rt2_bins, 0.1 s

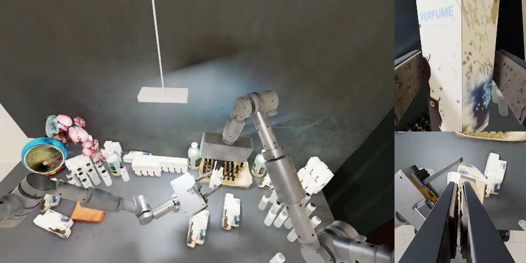R 511 -78 369, 18 11 -98, -4 -99 -11, 1. L 522 -76 263, 46 -87 17, -85 -49 -20, 57. Base. Camera 83 0 912, 75 0 -66, 1 -100 1

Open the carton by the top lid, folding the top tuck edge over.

0 127 127 128 129 129 118 255 129 129 129 128 128 129 86 128 128 128
